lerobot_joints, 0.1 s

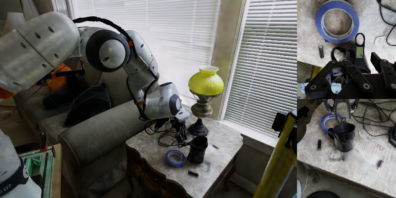R joints 11 60 1 -88 -41 156 91, 709 128 103, 27 -22 -94, 69 73 3, 50. Camera 241 -444 717, 36 82 -45, 91 -41 0
{"j1.pos": 11.4, "j2.pos": 59.7, "j3.pos": 0.6, "j4.pos": -87.8, "j5.pos": -40.6, "j6.pos": 155.8, "j7.pos": 90.9, "grip.pos": 56}

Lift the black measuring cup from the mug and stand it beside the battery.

{"j1.pos": 11.4, "j2.pos": 61.8, "j3.pos": 0.2, "j4.pos": -86.1, "j5.pos": -40.9, "j6.pos": 157.0, "j7.pos": 91.3, "grip.pos": 56}
